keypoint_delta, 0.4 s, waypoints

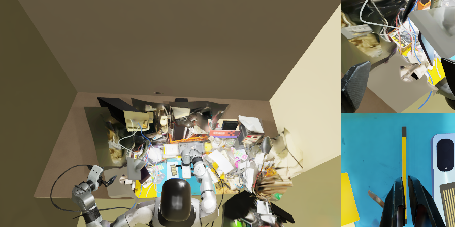R 91 1198 316, 0 90 -43, -100 0 1, 5. L -318 971 270, 44 59 67, 86 -6 -51, 82. Camera 1229, 0 84 55, 100 0 0

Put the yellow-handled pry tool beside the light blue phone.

R504503501476502503487502511 L500500500
